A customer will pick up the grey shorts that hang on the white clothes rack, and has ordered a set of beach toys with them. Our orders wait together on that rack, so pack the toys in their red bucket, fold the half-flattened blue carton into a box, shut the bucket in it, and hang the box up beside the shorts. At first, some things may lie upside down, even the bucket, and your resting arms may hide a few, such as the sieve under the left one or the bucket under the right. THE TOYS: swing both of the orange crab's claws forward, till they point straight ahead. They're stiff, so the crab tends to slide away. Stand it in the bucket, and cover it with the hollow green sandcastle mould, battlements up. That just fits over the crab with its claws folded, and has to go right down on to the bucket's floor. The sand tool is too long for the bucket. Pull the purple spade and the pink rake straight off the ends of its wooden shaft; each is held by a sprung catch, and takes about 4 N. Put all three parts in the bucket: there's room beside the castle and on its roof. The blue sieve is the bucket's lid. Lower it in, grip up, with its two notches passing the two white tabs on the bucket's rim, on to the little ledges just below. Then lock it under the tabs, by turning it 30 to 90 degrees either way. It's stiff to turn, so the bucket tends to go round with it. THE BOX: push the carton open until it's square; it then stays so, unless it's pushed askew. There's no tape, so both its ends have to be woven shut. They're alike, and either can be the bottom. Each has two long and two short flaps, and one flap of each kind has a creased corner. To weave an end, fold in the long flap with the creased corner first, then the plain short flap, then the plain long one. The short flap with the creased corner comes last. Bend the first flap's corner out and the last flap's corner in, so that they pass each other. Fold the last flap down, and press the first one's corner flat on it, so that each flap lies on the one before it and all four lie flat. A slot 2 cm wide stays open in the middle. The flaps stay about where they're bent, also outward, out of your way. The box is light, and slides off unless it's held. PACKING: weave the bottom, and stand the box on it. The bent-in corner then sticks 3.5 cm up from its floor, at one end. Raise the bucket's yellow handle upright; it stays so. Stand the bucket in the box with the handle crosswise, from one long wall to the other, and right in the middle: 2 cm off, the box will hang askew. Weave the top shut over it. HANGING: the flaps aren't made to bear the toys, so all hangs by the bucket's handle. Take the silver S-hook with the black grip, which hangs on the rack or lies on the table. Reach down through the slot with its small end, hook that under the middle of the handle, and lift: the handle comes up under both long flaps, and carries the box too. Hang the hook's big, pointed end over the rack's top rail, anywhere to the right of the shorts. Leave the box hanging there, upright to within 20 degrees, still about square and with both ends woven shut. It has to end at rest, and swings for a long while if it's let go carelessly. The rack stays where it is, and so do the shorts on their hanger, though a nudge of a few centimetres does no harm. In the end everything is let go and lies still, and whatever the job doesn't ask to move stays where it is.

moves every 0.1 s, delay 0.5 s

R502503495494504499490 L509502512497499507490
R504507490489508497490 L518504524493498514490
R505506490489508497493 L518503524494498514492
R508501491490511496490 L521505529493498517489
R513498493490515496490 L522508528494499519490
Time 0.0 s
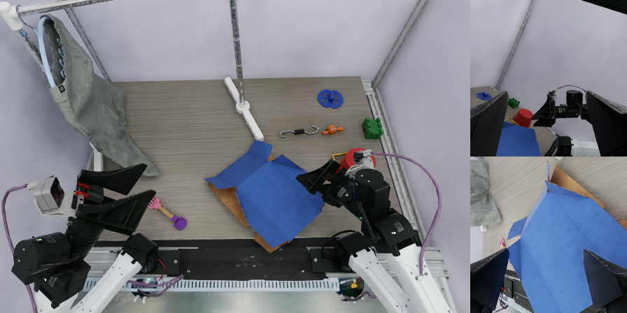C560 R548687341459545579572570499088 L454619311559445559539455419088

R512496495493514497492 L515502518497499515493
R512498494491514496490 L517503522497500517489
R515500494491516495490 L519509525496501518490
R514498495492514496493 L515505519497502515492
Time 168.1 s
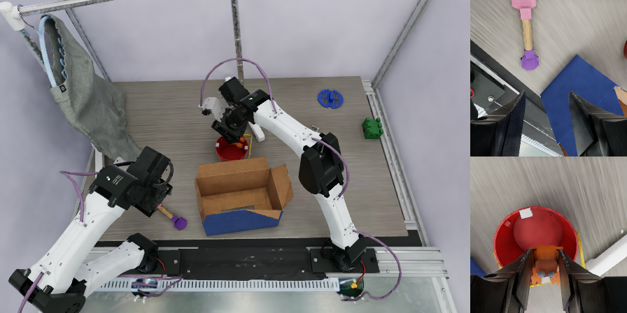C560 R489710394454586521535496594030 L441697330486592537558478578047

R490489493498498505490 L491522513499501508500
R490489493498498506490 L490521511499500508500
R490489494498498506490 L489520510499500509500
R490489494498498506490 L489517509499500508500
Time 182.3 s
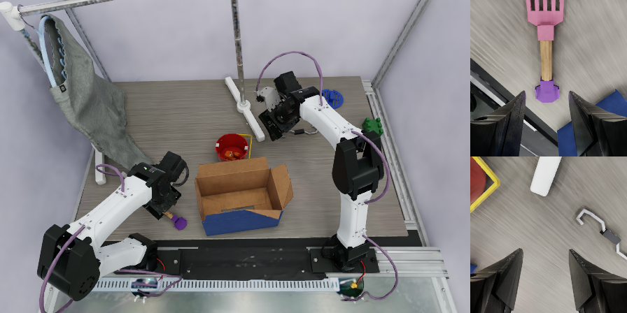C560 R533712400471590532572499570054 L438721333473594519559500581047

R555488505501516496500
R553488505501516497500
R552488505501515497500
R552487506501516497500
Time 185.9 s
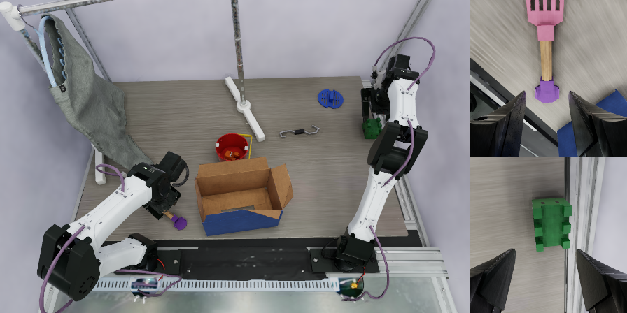C560 R624714417516593534599486494071 L438721333473594519559500581047

R506499498
R503499499
hold
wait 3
R501513501501496506500
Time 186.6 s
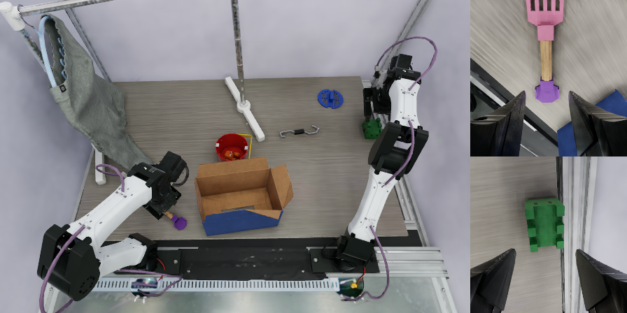C560 R626714417518592534598484492071 L438721333473594519559500581047

R503524502502493510500
R503526502502492511500
R501528503502491512500
R497526505502490512500
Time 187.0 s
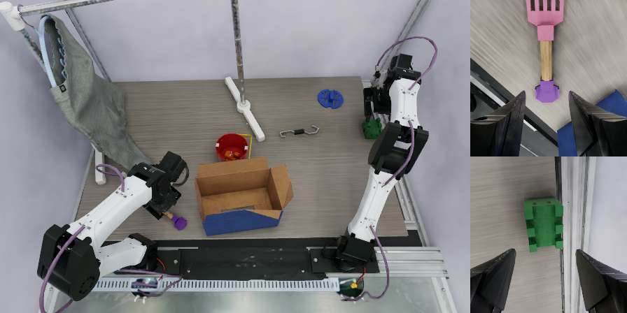C560 R626714417518592534598484492071 L438721333473594519559500581047

R492524509503491511500
R491522510503492509500
R492516510503494507500
R494512509503496504500
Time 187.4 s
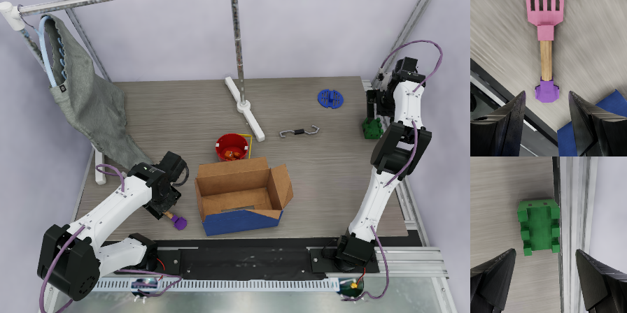C560 R629717417513593534599489492071 L438721333473594519559500581047

R495510508503497503500
R497509509503499501500
R497510508
R496509504501499502500
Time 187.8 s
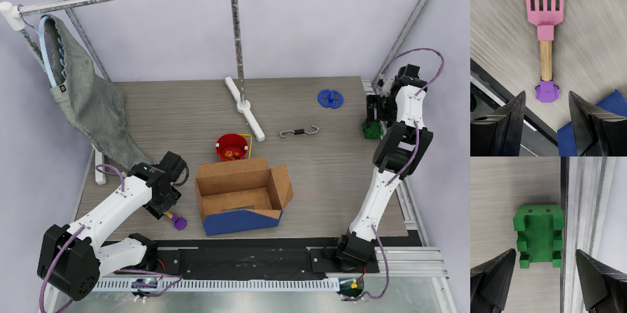C560 R629724417504594534600497496071 L438721333473594519559500581047

R494507500499498502500
R493505499499498503500
R494504499500498502500
R493503499500498502500
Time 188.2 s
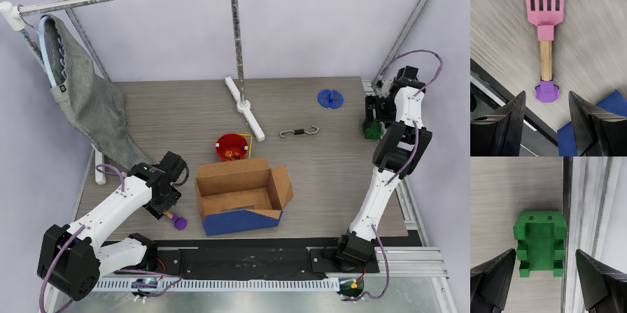C560 R629726418503594535600498497071 L438721333473594519559500581047

R494503499
R494503500
R494503500500498502500
R494503500500498502500
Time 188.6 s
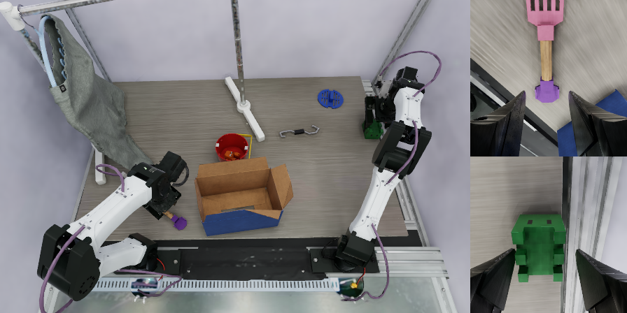C560 R629727419503594535600498496071 L438721333473594519559500581047

R494503500500498502500
R494503500500498502500
R493503500500498502500
R494503499
R494503499
R495503499
R495502500
R495502500
R495502500
R495502500
R495502500
R494502500
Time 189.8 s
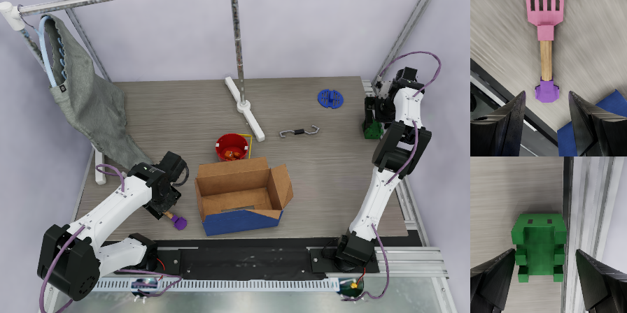C560 R629728419503594534600498496071 L438721333473594519559500581047

R495501501
R497499502
R499496503
R499496503
R499496503
R499496503
R499496503
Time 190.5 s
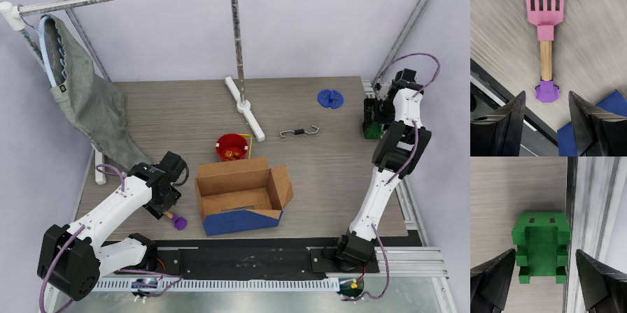C560 R628729418502594533600499497071 L438721333473594519559500581047

R499496503
R500497502
R500497502
R501497502
R500497501
R501497501
R501497501
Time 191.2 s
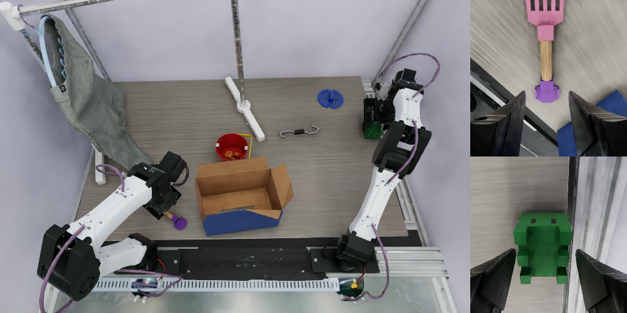C560 R628729418501594533600500497071 L438721333473594519559500581047

R501497501
R500497501
R500497501
R501497501
R501497501
R501497501
R501497501
R501497501
R501497501
R500497501
R500497501
R501497501
R501497501
R501497501
R500497501
R500497501
R500497501
R501497501
R501497500
R501497501
R500497501
R500497501
R501497501501500500460
R501497500501500500460
R501497501501500500460
R500497501501500500460
R500497501501500500460
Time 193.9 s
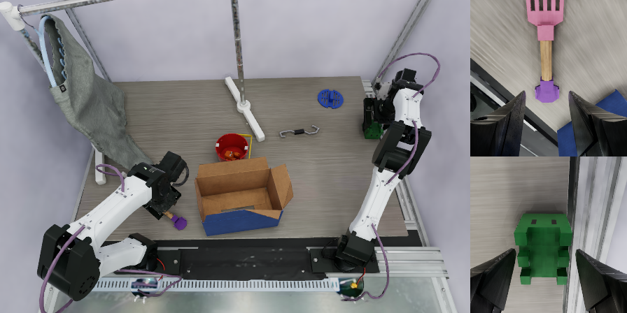C560 R628729418501594534600500497071 L438721333473594519559500581047

R500497501501500500460
R500498501
R500497501
R500498501
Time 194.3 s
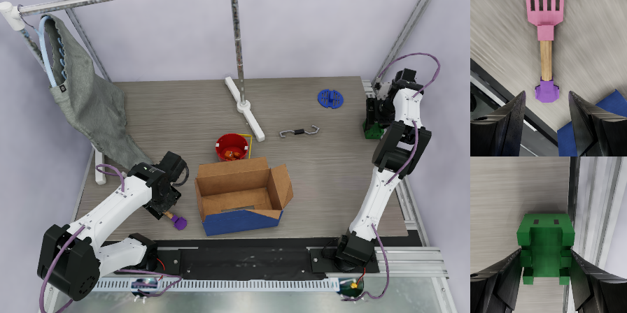C560 R628729418501594534600500497052 L438721333473594519559500581047

R499497501
R499498501
R499498501
R500498501
R500497501
R500498501
R500497501
R500497501
R500498501
R500497501
R500497501
R500498501
R500498501
R501497501
R500498500
R500498501
R500498501
R500498500
R500498500
R500498500
R500498500
R500498500
R499473502507496497490
R499448504514492495490
R499425503519488492490
R500406506524485490490
R501425507519488491490
R490437503517487492490
R478450498514486493490
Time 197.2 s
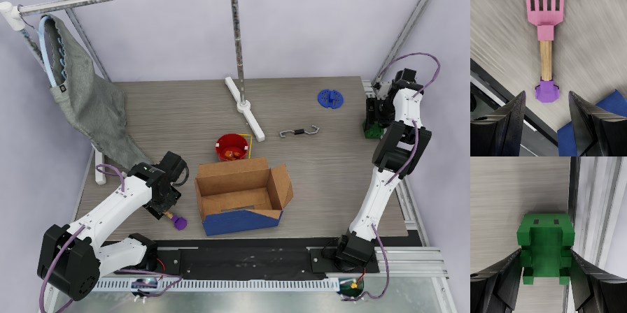C560 R628728418500594535600500499052 L438721333473594519559500581047

R465468494512486494490
R457471494513487495490
R451475498515487495490
R462480504513491496490
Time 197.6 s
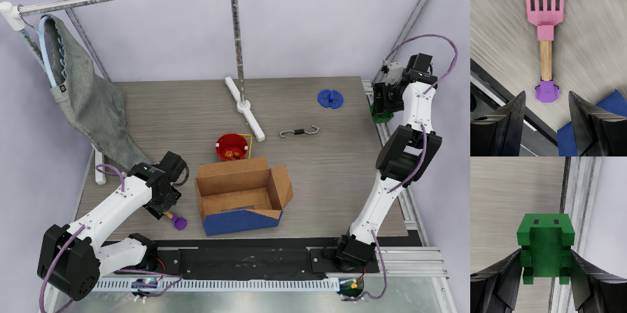C560 R627703420502584554599491510052 L438721333473594519559500581047

R466487504512492498490
R466492503512494499490
R460496498511493500490
R464493500510494500490
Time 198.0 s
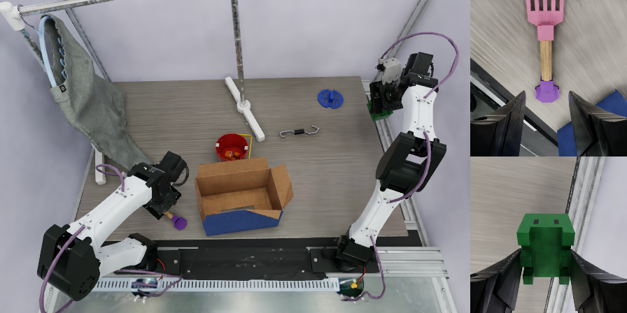C560 R618695415499579561597486520052 L438721333473594519559500581047

R463488502512494500490
R463488502512495501490
R457493498510494501490
R464493500508495501490
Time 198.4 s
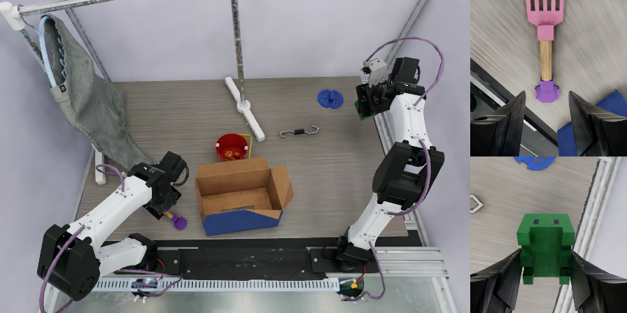C560 R605695412494574567594482529052 L438721333473594519559500581047

R465491501508495501490
R466493499508496501490
R459496496507494502490
R467495497506496501490
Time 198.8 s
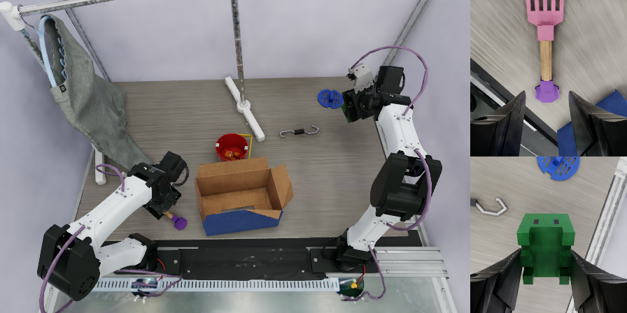C560 R594694411489570571592479534052 L438721333473594519559500581047

R467494499506496501490
R467494499505496501490
R460496496504495501490
R467497497503496501490
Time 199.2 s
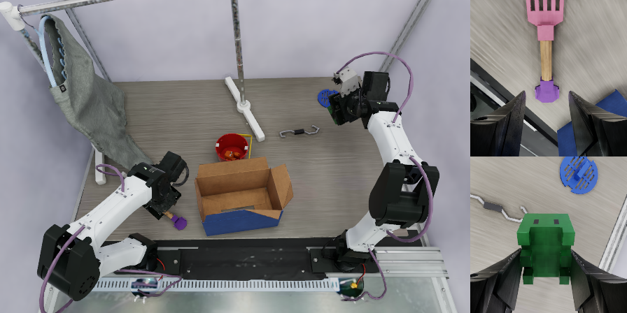C560 R582693409483566573589478540052 L438721333473594519559500581047

R468497495501497501490
R470499494500497501490
R464500491498496501490
R469500492498497500490
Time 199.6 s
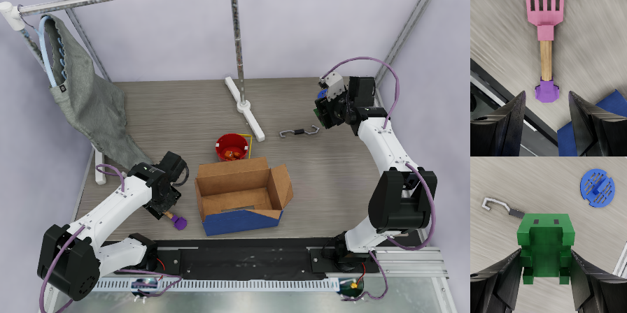C560 R570693407475564573585478548052 L438721333473594519559500581047

R468501491497496500490
R468500493496497499490
R462498493496496499490
R468497497497497500490
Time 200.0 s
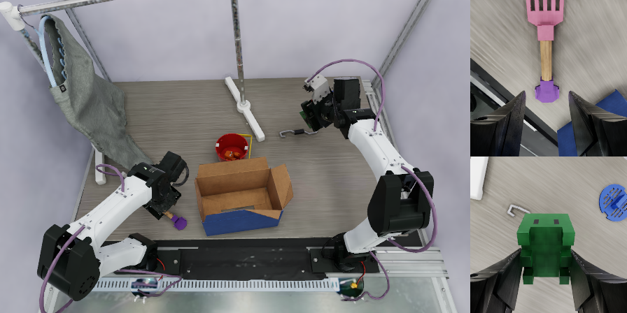C560 R559692404469563571581479555052 L438721333473594519559500581047

R467499499496496499490
R468504498494497498490
R460506497493495497490
R466505496494496497490
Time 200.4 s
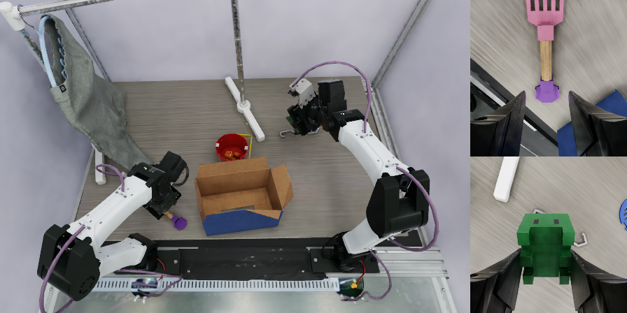C560 R547693400463565566576481562052 L438721333473594519559500581047

R466504496494495497490
R467504497494495496490
R460503498494493496490
R465504497495494496490
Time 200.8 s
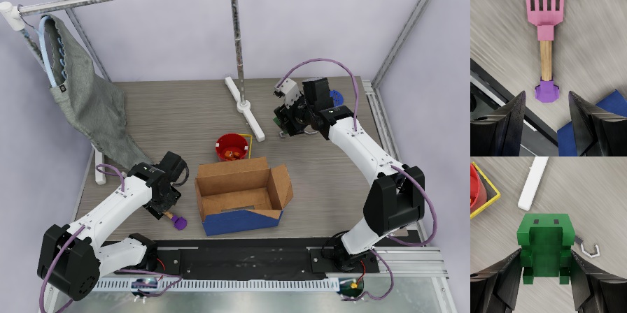C560 R536691398458567561571482569052 L438721333473594519559500581047

R464507493492495494490
R466508492490496493490
R460507492489496491490
R471510492491498492490
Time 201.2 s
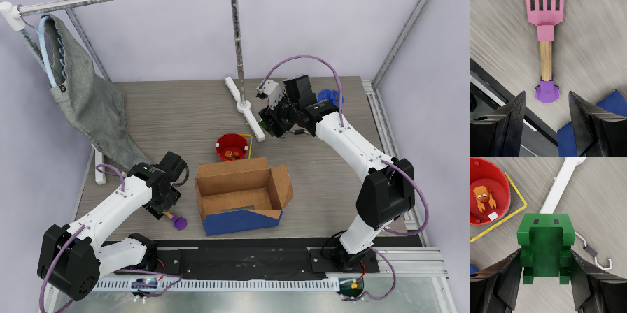C560 R524691396453570554563484576052 L438721333473594519559500581047

R473515489490497490490
R474518489490496489490
R467516492491494489490
R472517493493495490490
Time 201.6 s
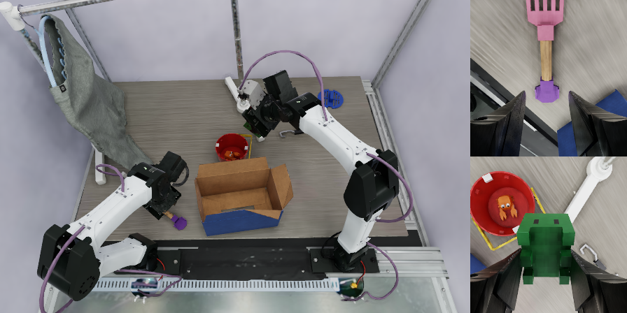C560 R511690394451574546555486582052 L438721333473594519559500581047

R483526490492495490490
R494529493493496490490
R498529498494497492490
R497527501496497493490
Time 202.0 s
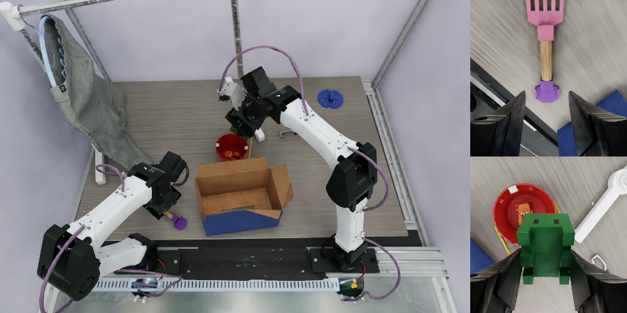C560 R500690392452580537548489587052 L438721333473594519559500581047

R497523502497497494490
R497519502498498495490
R496516502498498496490
R496516501498498496490
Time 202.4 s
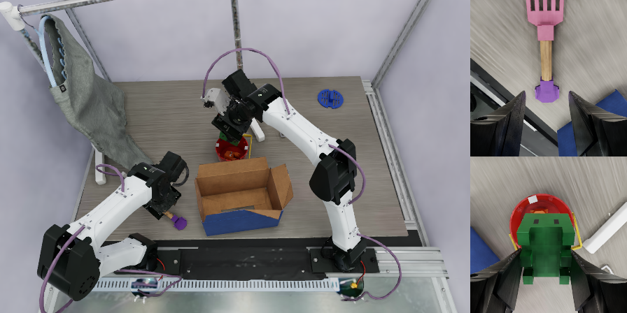C560 R492695389455584528541492591052 L438721333473594519559500581047

R495516501498497496490
R494517500497497496490
R495515499497498497490
R496512498498498497490
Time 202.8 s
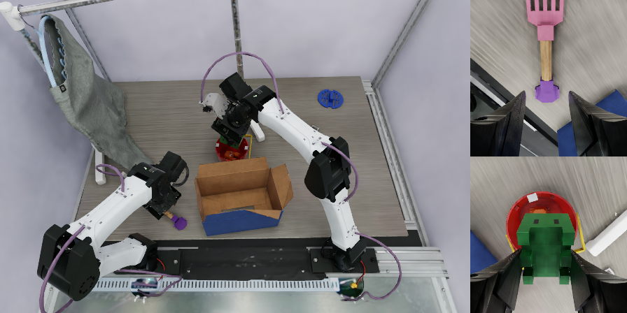C560 R492700389457587525539493592052 L438721333473594519559500581047

R497510497498499498490
R497509497498499498490
R497509498
R498508498
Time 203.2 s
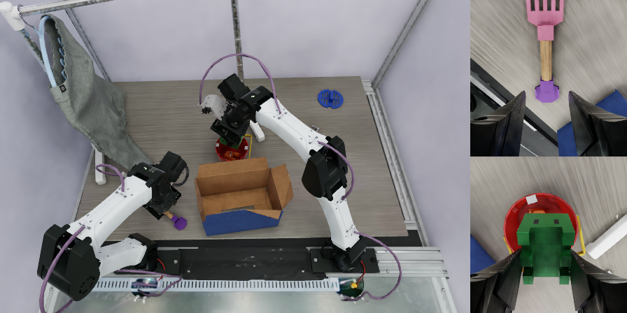C560 R492702390459588524538493592052 L438721333473594519559500581047

R498509498
R497509498
R497509498
R498509498
R498509498
R498508498
R497509498
R497509498
R498508498
R498509498
R498509498
R498509498
R497509498
R497509498
R497509498
R497508498
R498509498
R498508498
R499507498
R498506498
R498506498
R498506498
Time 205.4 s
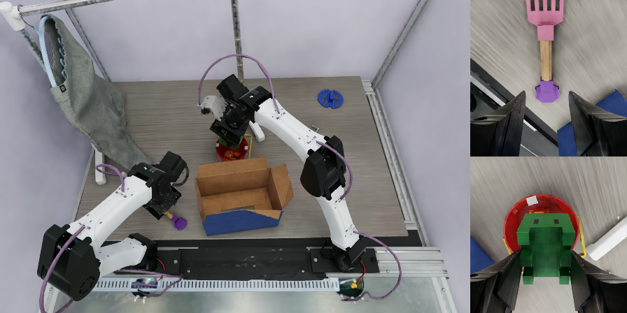C560 R491703390459588523537493593052 L438721333473594519559500581047

R498506498
R499506499
R499506499
R499504499
R499504500
R499504499
R499503500
R499503499
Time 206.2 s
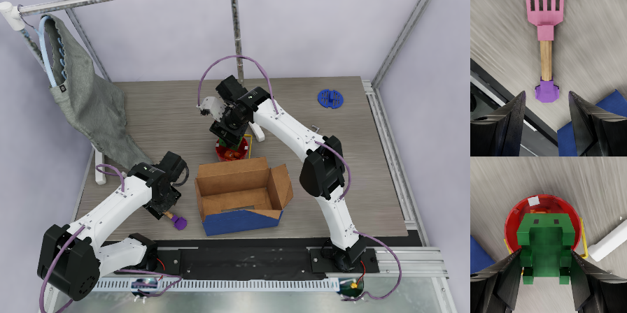C560 R491704390459589522537493593052 L438721333473594519559500581047

R499503499
R499504500
R499504500
R499503500
R499504500
R499504500
R499503500
R499503500
R499504500
R499504500
R499504499
R499504500
R499504500
R499504500
R499504500
R499504500
R499504500
R499504500
R499504500
R500514498496500496490 L499511502500501500500
R501524496492500492490 L497522503500503500500
R501532496490499490490 L496528504500502500495
R504536495488499489490 L495530504500501500495
R504530496492499492490 L497523507501501499495
R502523499497500497490 L498520508
R502516498 L498518507
R501514500 L498518505
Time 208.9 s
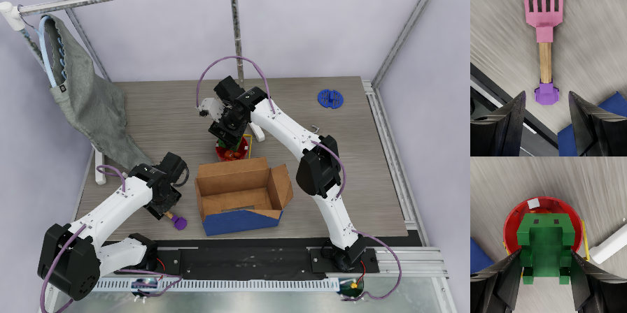C560 R490707390462590520536495593052 L438723332473594519560501580046

R501503500501500501490 L498518504
R500492501502500502490 L498517504
R498492502503500502490 L499511503501499499500
R498497503503500503490 L500506502501498499500
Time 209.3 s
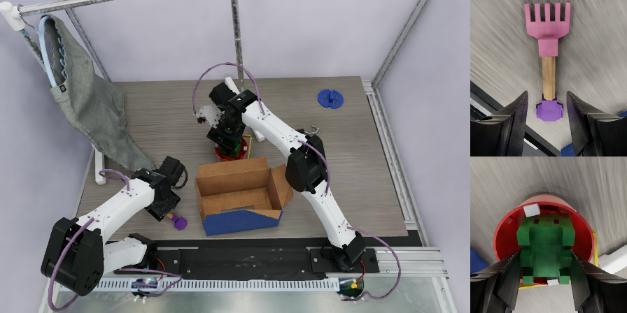C560 R490719390469594511535500594052 L436731333472594519560502580042

R498501503503500503490 L501503501
R499505501503500502490 L500502500
R500504501503500502490 L500502500
R499501502503500502490 L500502500
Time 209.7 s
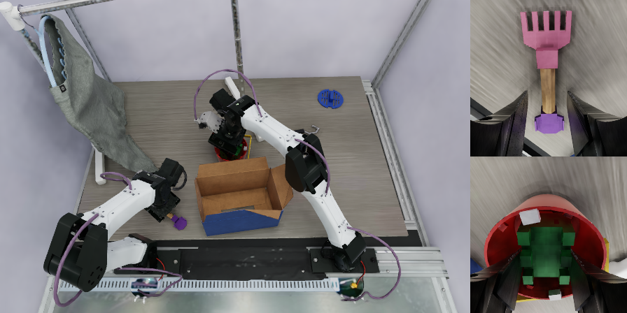C560 R491723389470595510535501594052 L435734334472594519560502580042

R499496503504500503490 L500502500
R500498502503500502490 L500503500
R501500500 L500503500
R501503500 L500502500
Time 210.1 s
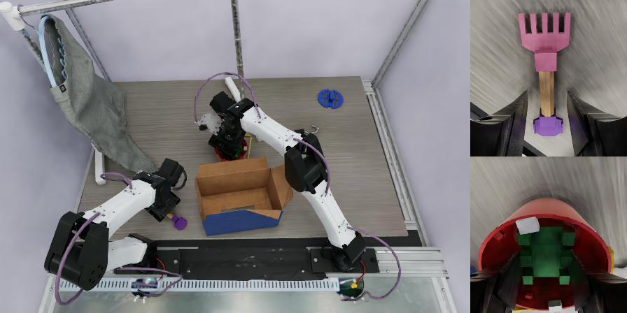C560 R490727389470595510535502594052 L435735335472594519560501580042

R502502499 L500502499
R503500498500500500490 L500503499
R503501498 L500503499
R503501498 L500503499
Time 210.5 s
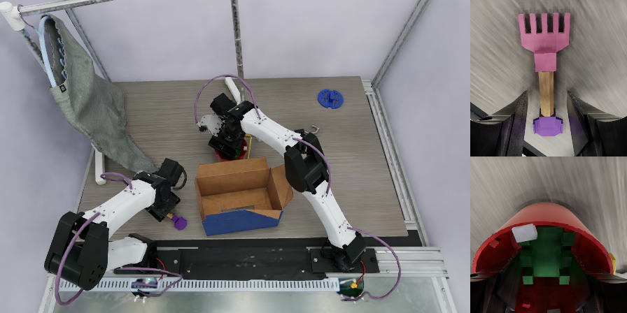C560 R490728390468594511535501594052 L435735335472594520560501580042

R503501498 L499502498
R503501498 L499502498
R503501498 L499502498
R503501498 L500502498
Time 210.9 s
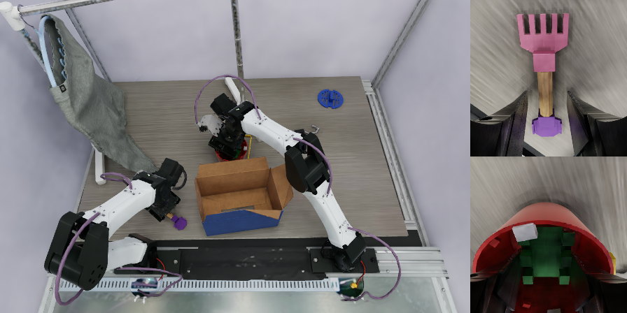C560 R490728390468594512535500594052 L435735335472594520559501580042

R503501498 L500502498
R503501498 L500502499
R503501498
R503501498
R503501498
R502501498
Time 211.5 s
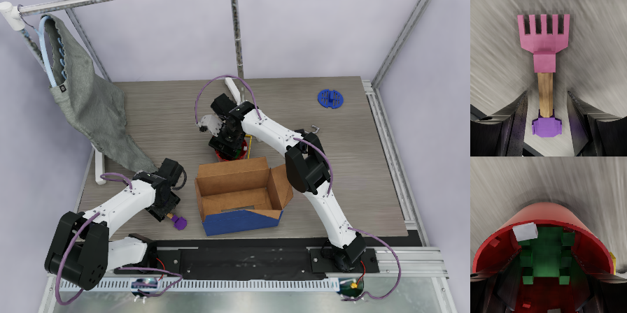C560 R490728390468594512535500594052 L435735335472594520559501581042

R502501498
R502501498
R503501498
R502501498
R502501498
R502501498
R503501498
R503501498
R502501498
R502501498
R502501498
R503501498
R502501498
R502501498499501499514 L500500498499500499489
R502501498499501499509 L500500498499500500489
R502501498499501499508 L500500497499500500481
L499499497499501501488
R502488499 L499499497499501501472
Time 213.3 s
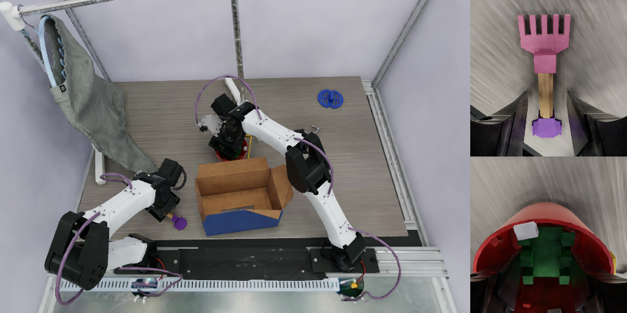C560 R490728390467594512535500594052 L435735335472594520559500581041

R503477498499501498500 L499500497499501501479
R503468498 L499500497499501501487
R501460501 L499500497499501501487
R500465503502500501500 L499500497499501501487
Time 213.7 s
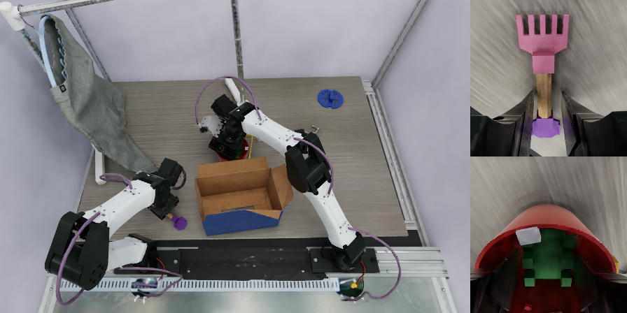C560 R490728389468594511535500594060 L436735335473594520558499581021

R501474501502500501500 L499500497
R501481501502501501500 L499500497
R499481502504501502500 L499500497
R497477505505501504500 L499500497
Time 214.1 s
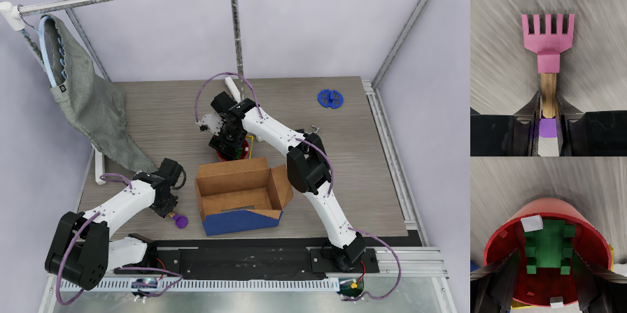C560 R491723388469594510535501594060 L436735335473594520558499582014

R496475507506500505500 L499500497
R496472507507500505500 L499500498
R496469507507500506500 L499500499
R495467507508501506500
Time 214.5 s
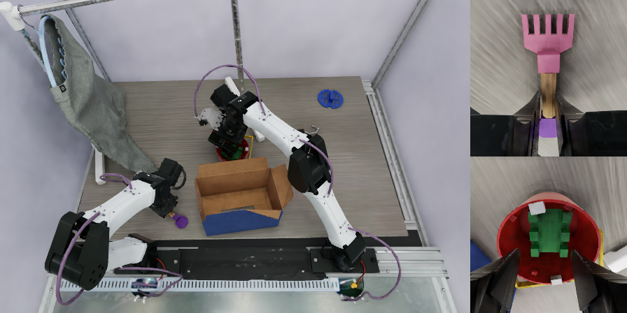C560 R492717388469595510535501594060 L436735335473594520558499582014

R495468507507501506500
R495472506507501505500
R496476507506501505500
R496477507506501505500
R496477507506501505500
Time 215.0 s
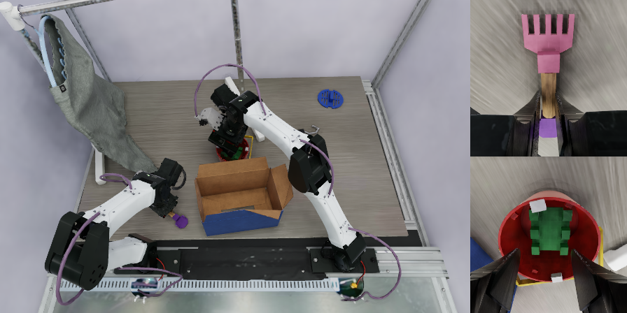C560 R492716387469594511535501594060 L436735335473594520558499582014

R496477507506500504500
R496478506506500504500
R496479507506500504500
R496479507506501504500
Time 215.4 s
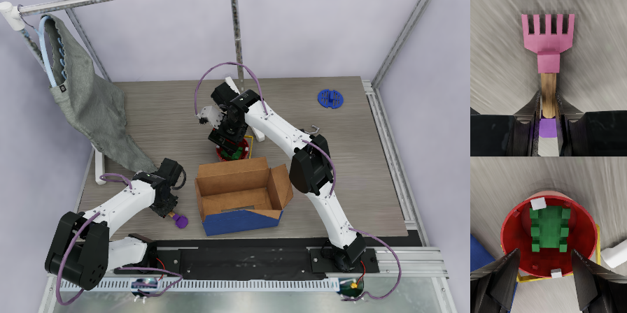C560 R492714388468594512535500594060 L436735335473594520558499582014

R496479507506501504500
R496479507506501504500
R496479507506501504500
R496479507506501504500
R496480507505500504500
R496482507505500504500
R496484507505501504500
R496485506504501503500
R496485506504500503500
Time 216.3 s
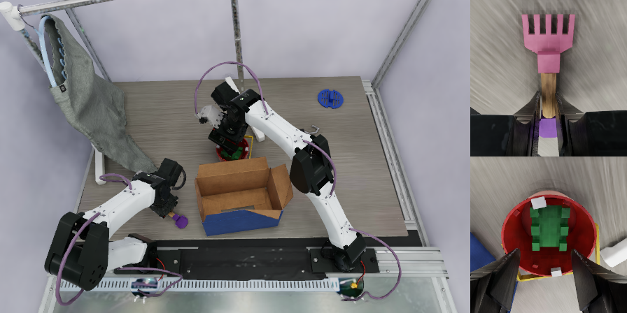C560 R492713387467594512535500594060 L436735335473594520558499582014

R496485506504500503500
R497486506504501503500
R497488505504501503500
R497488505504501503500
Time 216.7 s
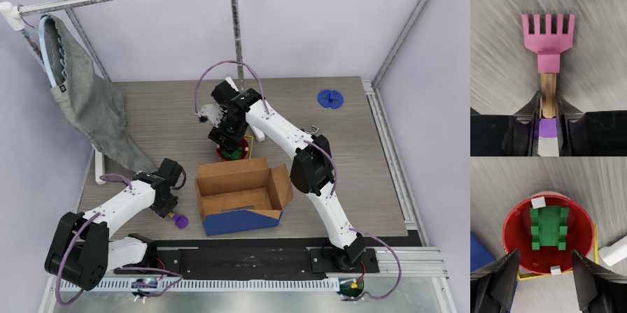C560 R491712388467593513535500594060 L436735335473594520558499581014

R497488505504500503500
R498489505504501502500
R498489505504501502500
R498489505503501502500
